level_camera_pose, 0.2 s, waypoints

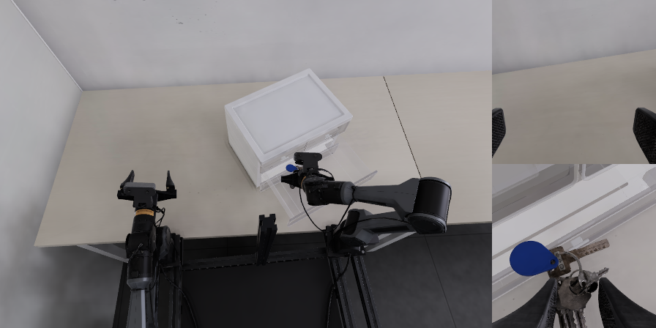R 180 861 397, 3 81 59, 100 -1 -4, 32. L -308 770 358, -11 21 97, 98 18 7, 99. Camera 968, -2 89 46, 100 2 0
R545715349503581559600499496032 L423693340489521597598518507099

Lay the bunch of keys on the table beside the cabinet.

R547706345505581558600497496000
